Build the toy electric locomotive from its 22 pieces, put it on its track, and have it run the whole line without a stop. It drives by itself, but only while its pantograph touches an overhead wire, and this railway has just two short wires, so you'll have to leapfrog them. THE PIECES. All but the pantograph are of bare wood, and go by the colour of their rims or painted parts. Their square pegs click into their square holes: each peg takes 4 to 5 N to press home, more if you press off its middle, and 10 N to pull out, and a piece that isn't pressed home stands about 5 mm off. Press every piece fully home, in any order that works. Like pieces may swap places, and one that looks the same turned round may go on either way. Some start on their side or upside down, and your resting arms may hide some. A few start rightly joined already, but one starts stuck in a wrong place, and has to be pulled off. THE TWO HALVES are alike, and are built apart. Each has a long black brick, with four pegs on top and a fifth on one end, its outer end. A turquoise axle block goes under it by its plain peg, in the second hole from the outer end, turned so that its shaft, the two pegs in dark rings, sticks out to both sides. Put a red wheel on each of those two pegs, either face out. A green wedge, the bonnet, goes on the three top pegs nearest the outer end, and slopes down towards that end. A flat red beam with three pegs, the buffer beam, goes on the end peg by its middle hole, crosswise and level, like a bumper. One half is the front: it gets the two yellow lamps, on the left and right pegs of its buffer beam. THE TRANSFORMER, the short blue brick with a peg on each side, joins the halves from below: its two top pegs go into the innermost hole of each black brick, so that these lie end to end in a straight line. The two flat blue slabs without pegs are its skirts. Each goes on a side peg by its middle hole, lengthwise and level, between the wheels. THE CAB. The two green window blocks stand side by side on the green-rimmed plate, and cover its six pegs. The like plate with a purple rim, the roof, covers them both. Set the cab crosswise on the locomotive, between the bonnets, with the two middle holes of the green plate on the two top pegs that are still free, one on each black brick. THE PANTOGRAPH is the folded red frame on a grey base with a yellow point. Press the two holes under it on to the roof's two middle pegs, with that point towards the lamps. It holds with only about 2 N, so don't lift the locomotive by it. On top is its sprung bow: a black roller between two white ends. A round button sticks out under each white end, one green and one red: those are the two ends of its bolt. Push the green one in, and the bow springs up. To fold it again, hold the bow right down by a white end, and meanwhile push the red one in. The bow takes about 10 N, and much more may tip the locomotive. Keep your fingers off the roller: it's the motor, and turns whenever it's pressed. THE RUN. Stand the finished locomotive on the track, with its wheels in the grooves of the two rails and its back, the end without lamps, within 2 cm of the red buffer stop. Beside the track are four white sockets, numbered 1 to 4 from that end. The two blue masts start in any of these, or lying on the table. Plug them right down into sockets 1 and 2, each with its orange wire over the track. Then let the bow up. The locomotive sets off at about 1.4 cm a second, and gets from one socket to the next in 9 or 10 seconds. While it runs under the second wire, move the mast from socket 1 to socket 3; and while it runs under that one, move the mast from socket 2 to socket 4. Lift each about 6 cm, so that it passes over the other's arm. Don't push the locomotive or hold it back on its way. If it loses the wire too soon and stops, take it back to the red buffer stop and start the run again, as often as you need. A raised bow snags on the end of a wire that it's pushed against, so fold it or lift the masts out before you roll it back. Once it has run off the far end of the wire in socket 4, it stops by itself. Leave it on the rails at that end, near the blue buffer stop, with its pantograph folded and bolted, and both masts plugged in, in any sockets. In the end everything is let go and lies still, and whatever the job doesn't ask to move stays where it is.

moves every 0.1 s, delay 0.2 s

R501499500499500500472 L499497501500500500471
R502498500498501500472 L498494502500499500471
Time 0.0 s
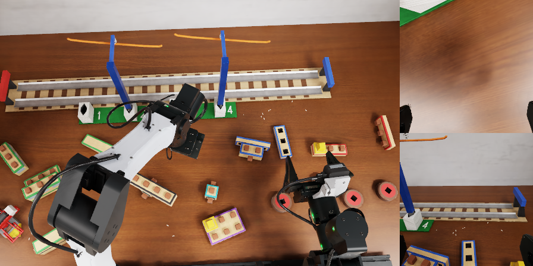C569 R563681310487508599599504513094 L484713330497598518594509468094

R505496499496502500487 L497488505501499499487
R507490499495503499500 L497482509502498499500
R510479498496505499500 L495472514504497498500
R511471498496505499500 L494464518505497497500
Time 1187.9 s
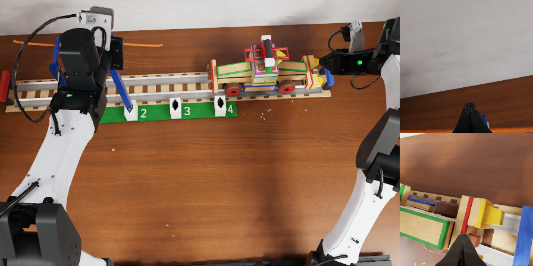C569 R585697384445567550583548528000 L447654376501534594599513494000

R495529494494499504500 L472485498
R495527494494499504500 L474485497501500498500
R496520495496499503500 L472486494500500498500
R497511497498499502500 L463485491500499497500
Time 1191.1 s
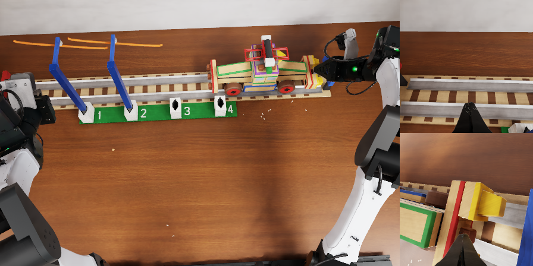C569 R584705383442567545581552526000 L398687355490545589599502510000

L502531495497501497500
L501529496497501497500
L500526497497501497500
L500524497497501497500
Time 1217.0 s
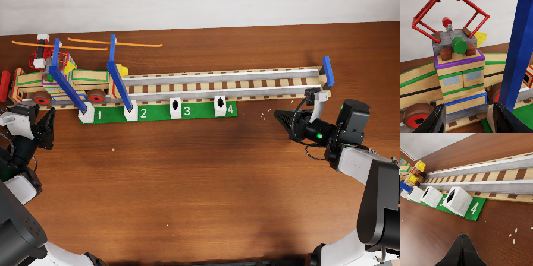C569 R550700346425532558563562547000 L404689345521518596598504478040

L516532498495482494500
L520526499499478495500
L518526497498482494500
L503524506495486494500
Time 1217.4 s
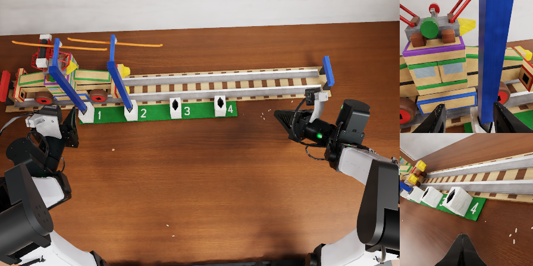C569 R550700346425532558563562547000 L414696348509516598599504490040

L487512515497489497500
L487503523500492499500
L492500522501495500500
L496503512499497499500
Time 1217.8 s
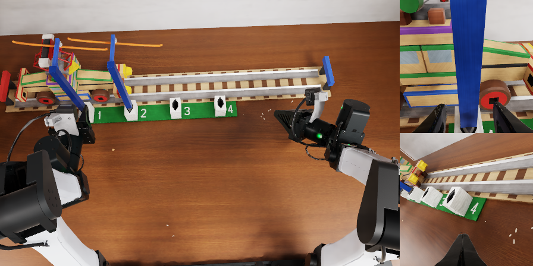C569 R550700346425532558563562547000 L418701352499517599600500501040

L497506508
L498506509
L499506507
L500505503499499500460
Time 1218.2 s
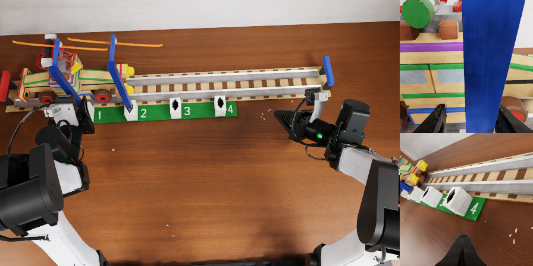C569 R550700346425532558563562547000 L417701358497516599600500503040

L500505500499499500460
L498503497499498500485
L497502495499499500485
L497500495500499500485
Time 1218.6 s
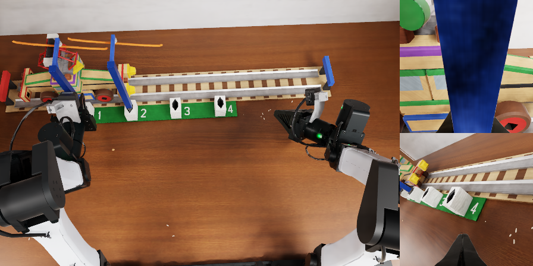C569 R550700346425532558563562547000 L418701360498516599600500502016

L498498494
L498494495501499501490
L499490495503499501490
L499490495
